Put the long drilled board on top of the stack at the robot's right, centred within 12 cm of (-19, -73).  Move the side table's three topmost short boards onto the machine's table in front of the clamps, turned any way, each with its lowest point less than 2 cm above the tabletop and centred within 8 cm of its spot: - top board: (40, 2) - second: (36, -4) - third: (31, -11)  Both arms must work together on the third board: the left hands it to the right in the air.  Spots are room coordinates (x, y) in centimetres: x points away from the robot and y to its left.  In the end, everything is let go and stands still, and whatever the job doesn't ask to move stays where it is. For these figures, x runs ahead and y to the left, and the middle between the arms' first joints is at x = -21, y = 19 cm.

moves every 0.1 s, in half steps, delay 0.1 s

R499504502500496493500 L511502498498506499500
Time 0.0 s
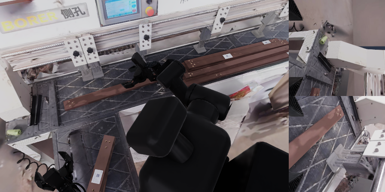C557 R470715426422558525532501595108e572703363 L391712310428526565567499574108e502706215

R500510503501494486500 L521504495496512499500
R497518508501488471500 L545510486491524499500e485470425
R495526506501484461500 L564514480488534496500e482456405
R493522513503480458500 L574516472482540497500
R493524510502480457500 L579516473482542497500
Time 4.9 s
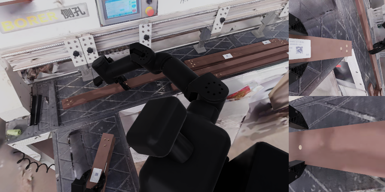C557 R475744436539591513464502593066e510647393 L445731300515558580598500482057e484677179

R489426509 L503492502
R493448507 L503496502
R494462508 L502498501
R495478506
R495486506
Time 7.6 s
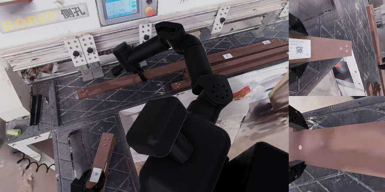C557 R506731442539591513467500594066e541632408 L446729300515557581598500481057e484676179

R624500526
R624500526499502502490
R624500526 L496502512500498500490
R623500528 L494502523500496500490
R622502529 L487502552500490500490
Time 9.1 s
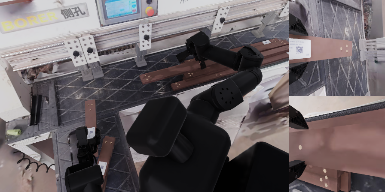C557 R598731467538592512468501595066e612650384 L429733355484558580598500519057e471706231

R627496536e507472500 L466512631500484500490
R630494535 L466526626500490500490
R627494536 L468532625e460466599
R610504533 L468542608e452460584
R595512529 L468546595
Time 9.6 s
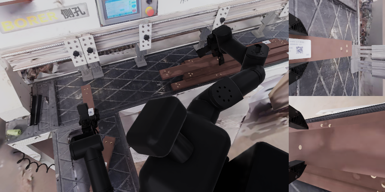C557 R628732476537592512468500595066e613647384 L422739386477557579596499529057e468704260

R554532514 L483552557
R522544504 L494556523
R500538500 L496548502e481490499
R499522502e483494517 L498532499e476490495
R500510500500500497525e490492510 L496512499499500504518
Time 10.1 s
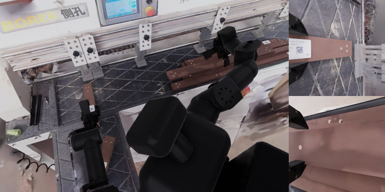C557 R638740479537592512469500595066e607647390 L419751396477558579596499529057e463699269

R507502497498500496525 L496504499499500502518
R505502496498500499521 L497500500499500502515
R502500497498500499509 L498504499499500502506
L500506497
L501506496
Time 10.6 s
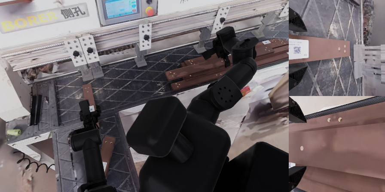C557 R638740480539591512470500595090e605646392 L418750397476556579596500529073e461698268

L501508496
L501508496
L501510496
L501510496
L499508494
L498508496
L498508496
L499508494
L501508496
L500508497
L498508496
L498508496
L500508497
L500506497
L500506497
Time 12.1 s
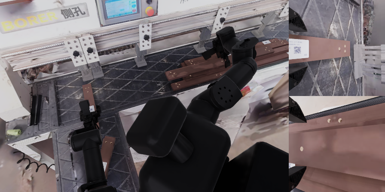C557 R638740479539591512470501595090e606646391 L419751397476557579596500529073e461698268

L500506497
L500506497
L500506497
R494490498 L502494494
R490478497 L501482491
R476450492502502501500 L505450484
R462426487502504504500 L504430474e467494466
R422436478505512514500 L512416449500504500500e459496441
R397456468503520520500 L517416426500510503500
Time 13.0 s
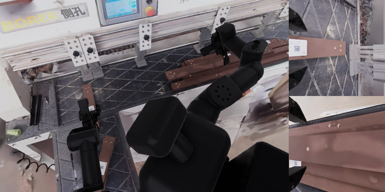C557 R631730476538592510472501596090e611645386 L421740392477558578596499528073e458698262

R379482459502522524500e520498475 L525444404500512503506
R375494461506526526500e513498485 L528474390499514502506
R381502453502528524500 L535494380498516499508
R379502452501528526500 L534494379500516500505
R375504454503526527500 L535498380500516500506
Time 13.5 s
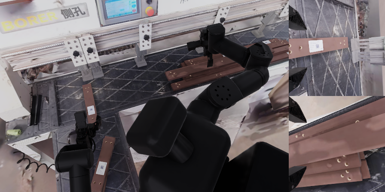C557 R601726466520598506497495600090e616645381 L428730367487557581599500516080e453698237

R375504454503528527500 L534498381500516500505
R375504454503528527500e487514511 L535498380497518500507
R373502457503526527500e484516515 L534498379497518500505
R376500457502526524505 L534498379500516500507
R373500457501528526505 L537502378498516499505
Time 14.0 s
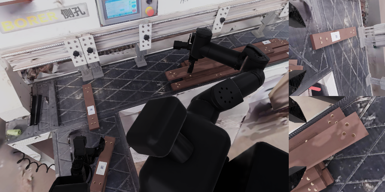C557 R571727454498600505524495597090e613650383 L436728338499557582600501500089e452685205

R382498461502524524505 L538504377497516500506
R394496470504520522500 L537502378497516500505
R425498478501514518500 L536506390496516499505
R446496486501510513500 L532508405496514499500
R480494498502508504500e502464514 L522510432496508499500
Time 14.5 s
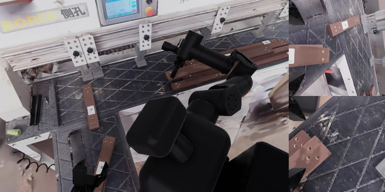C557 R547728445481598507541501591095e607660385 L445725311511556582599501486096e451654183

R496492505e502470511 L515514452494506498500
R505496506 L509508474
R506502502 L501508488
L500504497
L500504497
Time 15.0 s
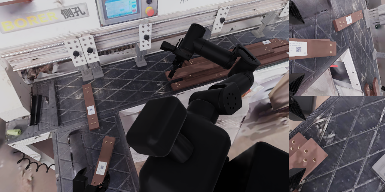C557 R545727445481598509543500590095e607656387 L447726303514557581599500483098e444636185

L500504497
L498504499
L498504499
L500502497e495494504
Le494492505
L497502498
L497502498
hold
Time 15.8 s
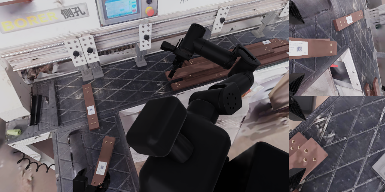C557 R545727445481598509544500590095e607656387 L447727303514557581599500483098e444636185

hold
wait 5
L500512503
L501522506
L501540513500500500493
L500554517500500500493
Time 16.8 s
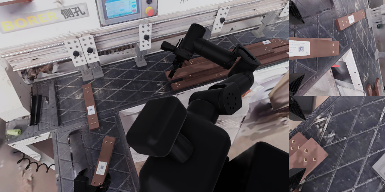C557 R545727445481598509544500590095e607656387 L448731303514558580598500482097e447642184

L498550520503496500490
L496540519503498500493
L498532513500500500494
L497524510
L500510507502500501460
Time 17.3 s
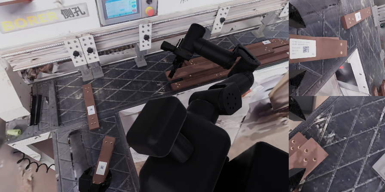C557 R545727445481598509544500590095e607656387 L448742306514558580598500483086e459664181

L500504503501500498460
L499500502500500500460
L499498502500500500478
L499498502500500500482
L499498502500500500482
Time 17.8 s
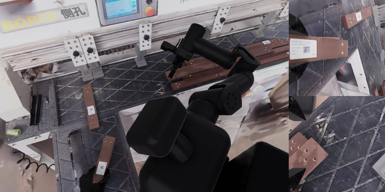C557 R545727445481598509544500590095e607656387 L448743307514558581599500483057e459665182

L499498502500500500482
L499490502
L499484502
L500466503
L500452503
L500458503
L500470503
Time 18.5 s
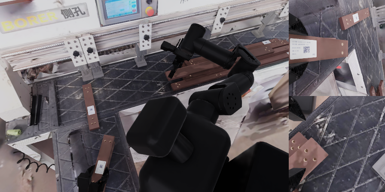C557 R545727445481598509544500590095e607656387 L447737307514558580599500483057e457660181

L503484502
L502490504
L500494503
L500494503
L499494504
L499494504
L499494504
L502496504
L502496504
L500496503
L500494503
L500496503
L499494504
L499494514502498501490
L498496526502496501490
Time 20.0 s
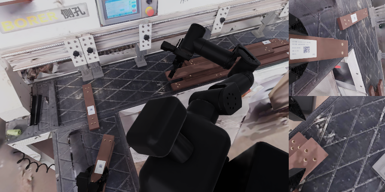C557 R545727445481598509544500590095e607656387 L447735306514559580599500483057e456659182

L500494554504492501490
L498494575504488501490
L498490605504484501490
L495488622504480501490
L497482636506480502490
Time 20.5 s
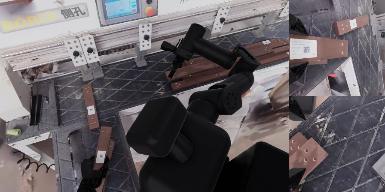C557 R545727445481598509544500590095e607656387 L446737322504559580600500495057e461678191

L494486637506480502490
L494490637504480501490
L495492632503478500490
L497490634503480500490e535560646
L498492632503480500490
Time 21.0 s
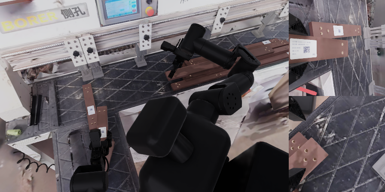C557 R545727445481598509544500590095e607656387 L444737354487559580599501515057e465702223

L498498632503482500490
L498502629503484500490
L494510627502490501490
L496512628e482474613
L493522611e472468593
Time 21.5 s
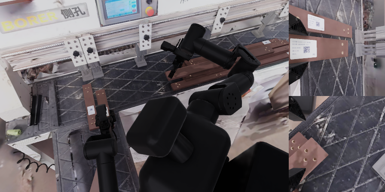C557 R545727445481598509544500590095e607656387 L444740385477558578596500528057e472706255

L491528597
L496540556
L498546520
L498536503e483492500
L500522503e478490499
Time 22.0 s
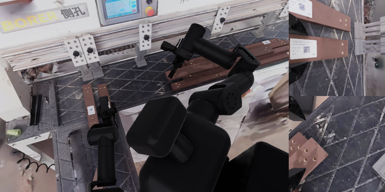C557 R545727445481598509544500590095e607656387 L443750400477558578596500528057e467701269

L495504504500500503518
L496498502502498501518
L499496502502500501515
L500498503500500500506
hold
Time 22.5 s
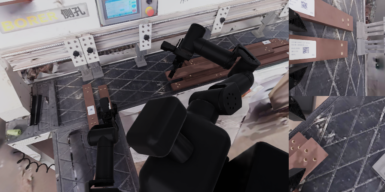C557 R545727445481598509544500590095e607656387 L443752401476558578596501529072e465700268

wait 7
R489498495 L501488496
R478496486500502500500 L503476492
R448490472500508500500 L505446484
R428486460500512497500 L504426474e466494473
R401480443498516499500e456444550 L504414446503504500500e454494444
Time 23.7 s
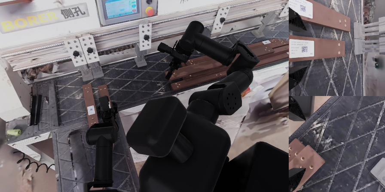C557 R539728440481598509546501589095e605652390 L444745398476559578596500529073e463700265

R378476429498520499500e448424554 L502416420503510502500
R370476418498524496500e439416557 L499448393502512501505
R369484408496528492500e426418558 L497478382502514501505
R374490401494526488500e412426557 L498500373499514502507
R386498405495518489500e403440548 L500500374499514502505
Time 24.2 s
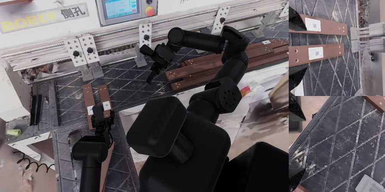C557 R511721426482598512560502580095e593639400 L444731375484558580598500520077e453698243

R395500416497514493500 L502500375500516500506
R398492426498514496500 L498500373500516500500
R392486427500514497500 L500502371500514500506
R395490426500514497500 L501502372500514500500
R394490425500512497500 L501504372499514502506
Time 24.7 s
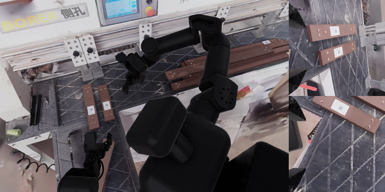C557 R483719407487599512573501568095e567627409 L444731344495557582600500506085e449685209

R392488427500514497500 L500504371499514502500
R391488428500514497500e380508492 L502506371498516499506e510376401
R391488428498514499500e383524484 L504508369496516499500e505362425
R398494429496514499500 L504508369497514500506
R410492437498512499500 L502510368497514500500
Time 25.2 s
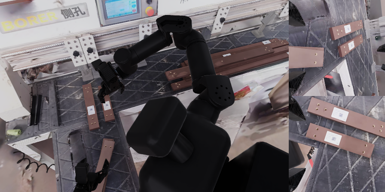C557 R457715390491599512582501557095e539625408 L443730313505556583600501493093e449656185

R436494459498508499500e435528480 L504514379494514498505
R461498472500504500500e464536489 L504514392494512498500
R483504485 L504510426497508500500
R493502490 L505512449496506499500
L506504477
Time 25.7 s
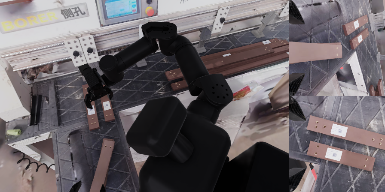C557 R445714382492599512585501552095e526629404 L443731289513557581599501484098e447631183

Re500512500 L503502490
Re500512500 L505500496
R501504498 L505502496
L504502498
L504500498
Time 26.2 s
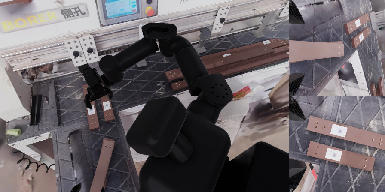C557 R445714382492599512585501552095e526630404 L443731287513558581599501483098e446629184

L504500498
L504500498
L504500498
L504500498
L504502498
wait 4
L502510501
L502520504
L506542509500500500491
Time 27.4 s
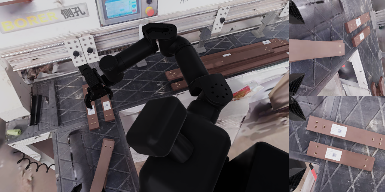C557 R445714382492599512585501552095e526630404 L443733287514558580598500482098e447632183

L505558514500500500491
L503556512501498498489
L501544513502498501493
L497534510500498500494
L499526509
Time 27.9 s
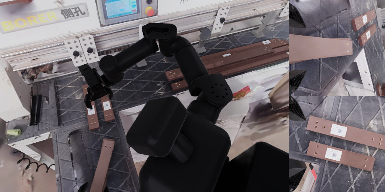C557 R445714382492599512585501552095e526630404 L445745290514558581598500482086e450645182

L496512505500500500460
L496502505502500501460
L495498504500500503460
L496498502500500500479
L496498502500500500482
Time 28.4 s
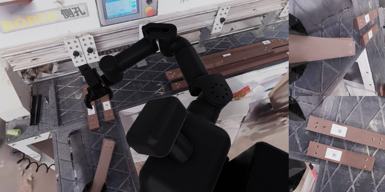C557 R445714382492599512585501552095e526630404 L445747290514558581598500483056e451649182

L496498502502500501482
L496498502502500501482
L496494502
L498488503
L498474503
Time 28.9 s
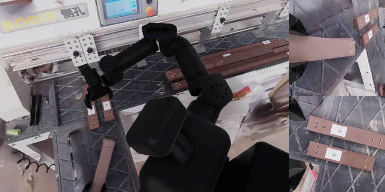C557 R445714382492599512585501552095e526630404 L445747290514558581598500482056e450649182

L499460504
L498454506
L500452507
L500464507
L497474508
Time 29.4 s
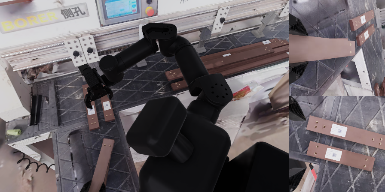C557 R445714382492599512585501552095e526630404 L445740290515558580598500482056e448641182

L497484508
L497488508
L498490506
L496492505
L498492506
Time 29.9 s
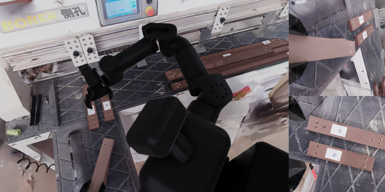C557 R445714382492599512585501552095e526630404 L445738290515558580598500482056e448638182

L498494506
L498494506
L498494506
L498494506
L498494506
L498494506
L498496503
L499496502
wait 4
L499498512499496502490
L501498523499494502490
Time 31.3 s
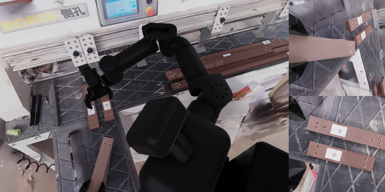C557 R445714382492599512585501552095e526630404 L445737291514557581599500483056e448639182

L505494548500490500490
L505490568501484498490
L507482599503478500490
L507480619503474500490
L511472634506474499490
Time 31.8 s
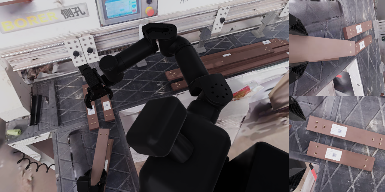C557 R445714382492599512585501552095e526630404 L445737306501559581600500499056e450652184

L509470637504474501490
L509470637504472501490
L511470639504472501490
L512474637503472500490
L512478637503472500490e552614666
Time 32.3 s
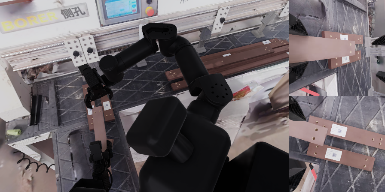C557 R445714382492599512585501552095e526630404 L446731342476558578596501528056e458691210

L512480633503474500490e561586668
L514482627502474497490
L510486606501478498490
L510490589500482500490
L508496557498488499490
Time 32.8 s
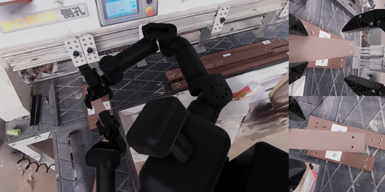C557 R445714382492599512585501552095e526630404 L447727368461557572588500548056e469707243

L509498539498494499490
L503502517e485494517
L505500506e480494503
L500500500
hold
